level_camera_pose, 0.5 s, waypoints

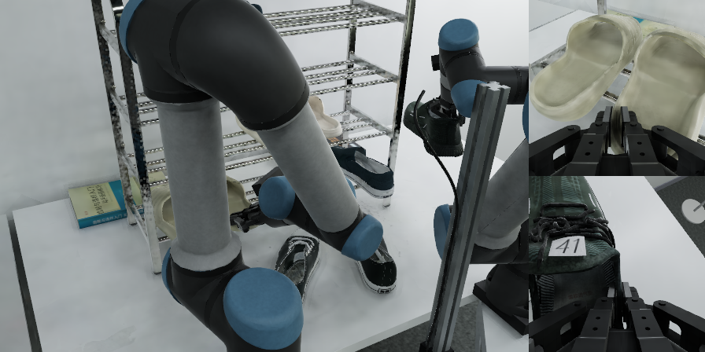R 469 513 1195, 29 83 47, 96 -26 -14, 5. L -59 673 1003, -72 51 47, 54 -2 84, 8. Camera 787, 0 49 87, 100 0 0
R617628549529583547596474486005 L485668501428551547554498584008

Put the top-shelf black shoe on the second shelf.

R617628549529583547596474486000 L485669501429551549555496583023
